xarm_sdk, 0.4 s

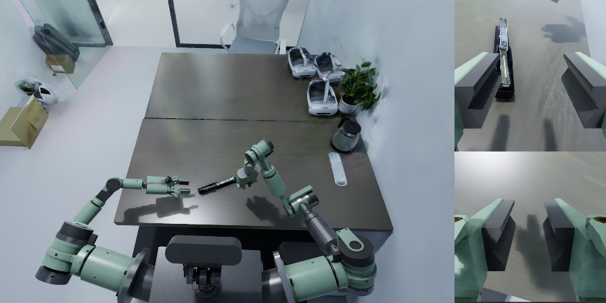R 443 -128 115, 14 -1 -99, 41 -91 7, 21. L 422 162 115, 15 -93 -33, -92 -25 29, 46. Camera -124 -50 1249, 56 2 -83, 4 -100 1
right.set_servo_cartesian([442.6, -128.3, 115.0, 176.2, -6.9, 24.9])
right.set_gripper_position(235)
left.set_servo_cartesian([421.7, 161.9, 115.1, 138.8, -63.7, -36.8])
left.set_gripper_position(517)

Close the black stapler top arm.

right.set_servo_cartesian([442.6, -128.3, 115.1, 176.2, -6.8, 25.0])
right.set_gripper_position(245)
left.set_servo_cartesian([422.3, 155.0, 84.9, 150.1, -60.1, -45.5])
left.set_gripper_position(523)
